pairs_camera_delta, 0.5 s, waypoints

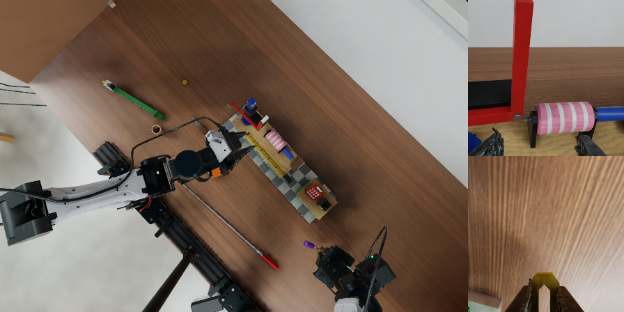R 265 287 835, -6 -13 99, -60 80 7, 14. L 30 -36 712, 86 -42 29, 48 84 -23, 39. Camera 911, -1 -11 -99

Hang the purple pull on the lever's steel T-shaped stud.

R: position x=-138 y=-63 z=-54 rotation rx=+9.7 ry=-39.6 rz=+20.3 grip=-14 | L: position x=+19 y=+158 z=+10 rotation rx=-7.0 ry=+16.4 rz=+18.7 grip=+1
